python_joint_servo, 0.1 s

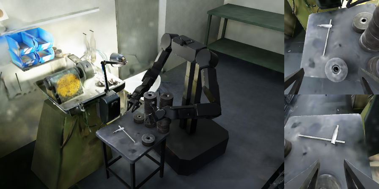R joints -15 17 39 -93 -28 -22 42, 470 -77 127, 71 29 -64, 28 -95 -11, 44. L joints 33 -40 -37 86 31 -52 -38, 458 174 196, 33 -59 -74, -94 -23 -24, 99. Camera 1242 1261 1332, -45 -69 -56, -83 55 0
right.servo_j([-0.257, 0.292, 0.675, -1.618, -0.483, -0.386, 0.730])
right.gripper.move(0.044)
left.servo_j([0.573, -0.691, -0.643, 1.493, 0.548, -0.899, -0.658])
left.gripper.move(0.099)

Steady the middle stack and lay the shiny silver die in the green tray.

right.servo_j([-0.142, 0.420, 0.670, -1.857, -0.488, -0.343, 0.706])
right.gripper.move(0.054)
left.servo_j([0.653, -0.644, -0.691, 1.346, 0.474, -1.069, -0.495])
